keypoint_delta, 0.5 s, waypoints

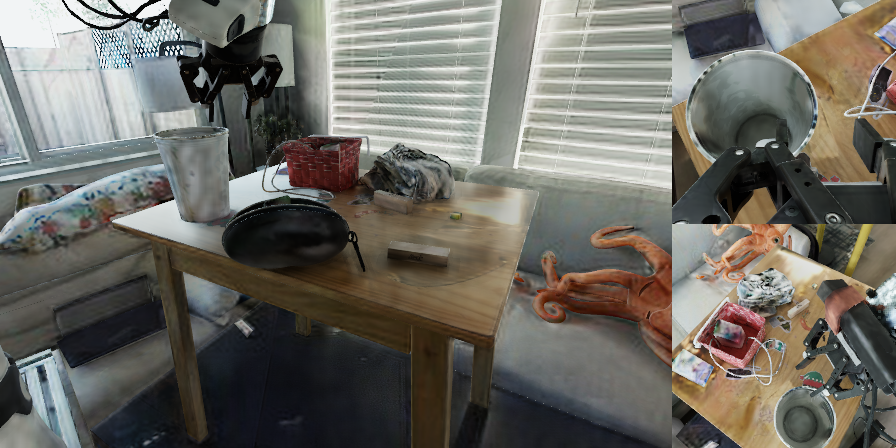R -168 60 608, -30 77 57, 88 0 47, 52. Camera 231, -1 38 92, 100 2 0

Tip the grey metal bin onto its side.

R499502498500500502501500501
